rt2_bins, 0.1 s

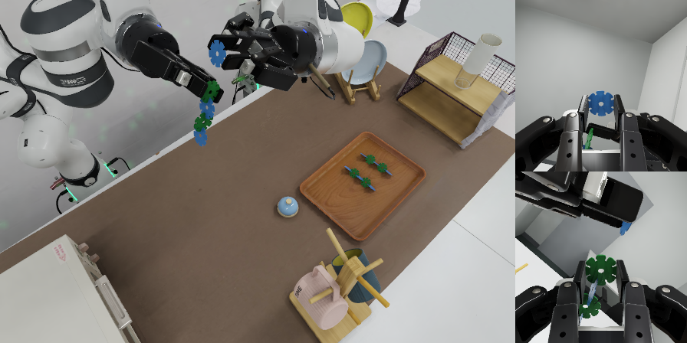R 563 -202 632, 100 6 5, 0 -69 72, 32. L 568 -169 681, 3 -90 43, -96 9 25, 32. Camera 877 -376 957, -42 36 -83, 65 76 -1

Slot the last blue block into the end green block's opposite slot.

0 128 128 128 128 128 128 255 128 128 128 128 128 128 255
